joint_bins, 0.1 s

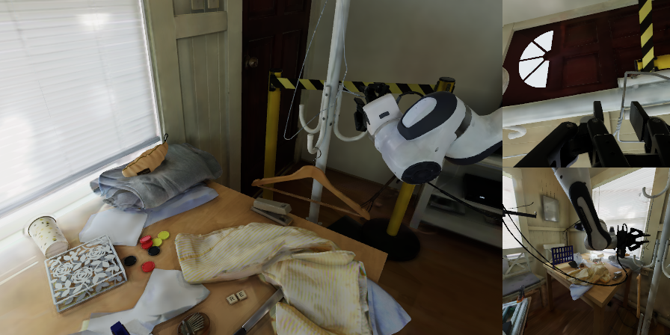R joints -17 16 30 -126 -138 108 70, 720 -14 383, 85 -50 13, 21 12 -97, 33. Camera 202 707 651, 70 -48 -52, -56 -83 2

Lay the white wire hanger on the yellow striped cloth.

128 128 128 128 128 128 128 1
